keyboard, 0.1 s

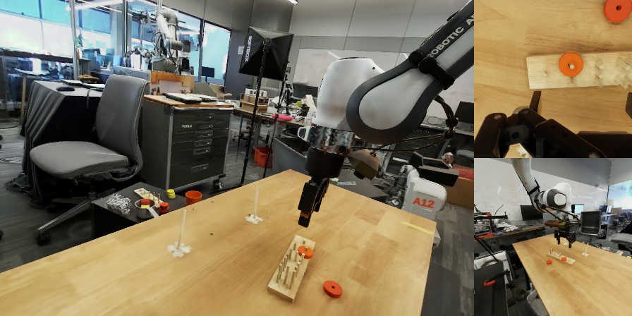R 204 283 509, -2 100 1, -52 0 -85, 84. Camera 393, 4 30 95, 99 -13 0

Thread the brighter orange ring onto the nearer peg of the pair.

> x1
